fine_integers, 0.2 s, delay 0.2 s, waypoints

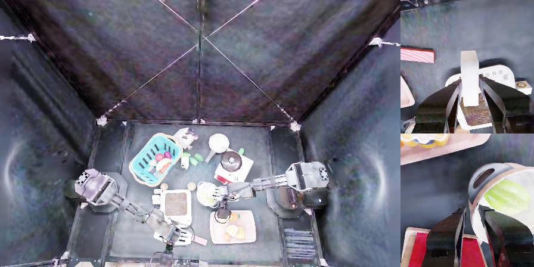R -14 -114 46, 2 17 -99, 8 98 17, 14. L -200 86 115, -4 -1 -100, 14 99 -1, 20. Camera -228 -6 1225, 44 0 -90, 3 -100 2
-1371,-11434,4604,1309,31180,2649,1424,-20045,8650,11498,-2118,-30912,164,2020

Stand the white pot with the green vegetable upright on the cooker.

-1171,-11429,4604,1348,31170,2616,0,-22018,7598,8498,-5141,-30467,240,0
